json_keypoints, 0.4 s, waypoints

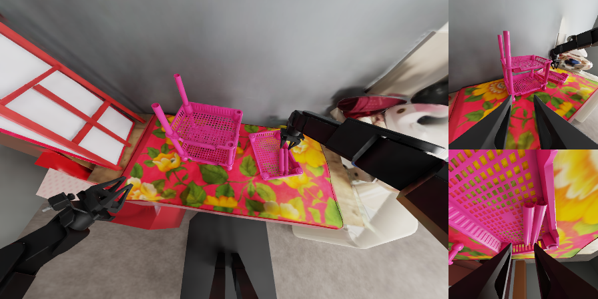R 568 -296 105, -32 8 -94, -23 -97 -1, 37. L 327 336 280, 79 -61 -5, -61 -79 0, 36. Base. Camera 218 27 671, 51 0 -86, 0 -100 0
{"right": {"points": [606.3, -305.5, 218.7, 574.7, -267.6, 105.6, 561.3, -323.5, 105.3]}, "left": {"points": [232.2, 409.6, 286.8, 310.1, 314.3, 280.2, 344.3, 358.7, 280.5]}, "base": [0.0, 0.0, 0.000]}

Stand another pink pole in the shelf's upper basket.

{"right": {"points": [554.5, -295.0, 160.1, 520.1, -257.2, 48.3, 508.3, -308.5, 47.0]}, "left": {"points": [232.2, 409.6, 286.6, 310.2, 314.4, 280.2, 344.2, 358.5, 280.4]}, "base": [0.0, 0.0, -0.001]}
